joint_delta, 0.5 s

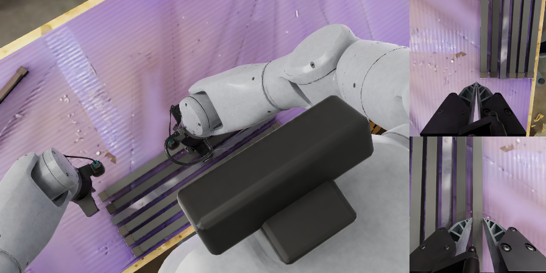R joints -58 -82 -14 -37 19 14 17, 267 -19 24, 6 26 -96, 100 2 7, 20. L joints 62 -51 -9 -65 3 22 -35, 283 223 84, 1 -9 -100, -100 -3 0, 0. Camera 59 53 1147, 17 -11 -98, -54 -84 0

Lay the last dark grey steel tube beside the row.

R489471499554500477508512
